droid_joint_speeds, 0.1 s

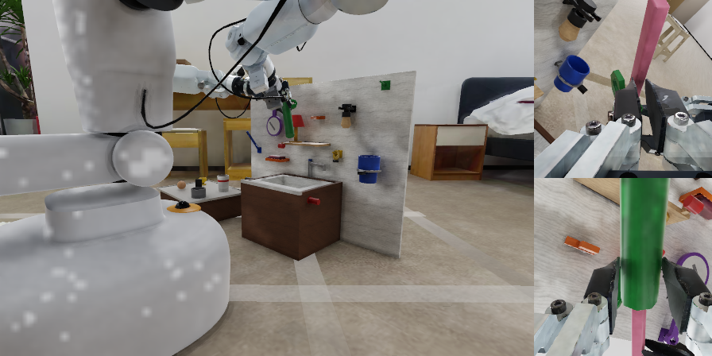R joints 20 39 -65 135 -88 29 -60, 474 -31 493, 79 33 -52, -54 79 -31, 28. L joints -3 -24 43 -108 -109 19 19, 497 22 553, 35 -92 -19, -67 -39 64, 7. Camera -212 -768 448, 62 76 -18, 77 -63 0

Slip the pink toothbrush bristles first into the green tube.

[0.04, 0.05, 0.04, -0.02, 0.08, 0.03, -0.03, 0.87, 0.00, 0.00, 0.00, 0.00, 0.00, 0.00, 0.00, 1.00]
